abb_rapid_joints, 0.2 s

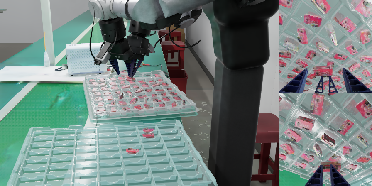R joints -30 -48 30 -124 -52 87 93, 331 -133 98, 16 20 -97, -80 60 -1, 13. L joints -79 14 -57 -61 80 84 -22, 359 -94 110, -15 -21 -97, 80 -60 1, 57. Camera 283 1198 464, 1 -95 -32, -100 -1 0
T_ROB_R: MoveAbsJ [-29.6,-47.9,30.2,-124.1,-51.8,86.9,92.8], vmax, fine, tool0;
T_ROB_R: g_MoveTo 12.7;
T_ROB_L: MoveAbsJ [-78.8,14.3,-57.5,-60.5,80.2,83.7,-21.8], vmax, fine, tool0;
T_ROB_L: g_MoveTo 57.1;

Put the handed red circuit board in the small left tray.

T_ROB_R: g_MoveTo 0.0;
T_ROB_L: g_MoveTo 56.9;
